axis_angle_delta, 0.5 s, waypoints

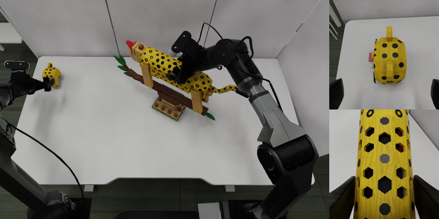R 422 -38 289, 31 57 -76, 87 -49 -1, 62. L 482 504 106, 71 -1 -71, -2 -100 0, 98. Camera 4 -2 856, 43 -1 -90, 2 -100 2

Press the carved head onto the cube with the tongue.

right position: 0.2 0.0 -0.4; rotation: -0.98 -0.18 -0.05 0.7; gripper: 2.1
left position: 0.3 0.2 0.5; rotation: 0.52 -0.85 -0.01 1.0; gripper: 9.9
